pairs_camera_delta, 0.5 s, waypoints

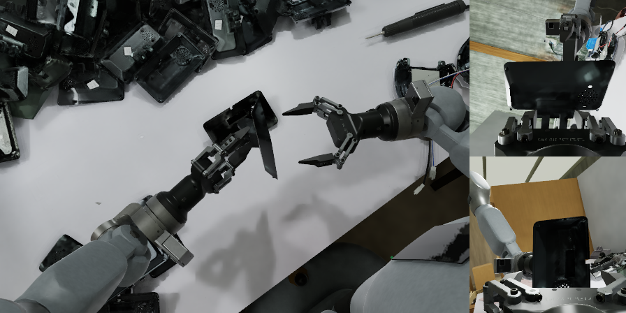R 99 -34 801, -98 16 -15, -21 -84 51, 102. L 24 -32 806, 73 -66 17, 19 44 88, 50. Camera 947, 0 -32 -95

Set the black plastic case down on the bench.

R: position x=-52 y=+10 z=-5 rotation rx=+1.3 ry=+2.9 rz=-0.2 | L: position x=+0 y=+0 z=+0 grip=-32
